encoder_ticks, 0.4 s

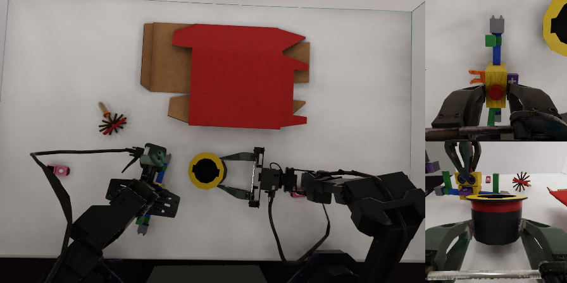R joints 8 46 45 -74 -81 -2, 272 -44 56, 11 98 -15, 99 -11 -1, 60. L joints -35 2 44 1 46 -21, 222 133 93, -2 1 -100, -30 -95 0, 30. Camera 298 -4 854, 7 -1 -100, -1 -100 1
2143,2567,2558,1209,1128,2028,60,1650,2069,2543,2055,2569,1808,30

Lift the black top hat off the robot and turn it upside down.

2149,2575,2550,1208,1123,2021,20,1686,2054,2582,2061,2533,2035,0
